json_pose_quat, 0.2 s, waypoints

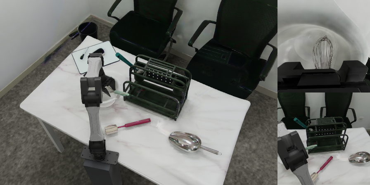R 344 20 104, -7 -22 -97, 90 -43 3, 41. Camera -473 -314 1302, 58 12 -81, 21 -98 0
{"arm": {"position": [0.344, 0.020, 0.104], "rotation": [0.074, 0.840, 0.530, -0.088], "gripper": 0.041}}

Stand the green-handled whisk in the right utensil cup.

{"arm": {"position": [0.334, 0.029, 0.188], "rotation": [0.044, 0.842, 0.537, 0.032], "gripper": 0.000}}
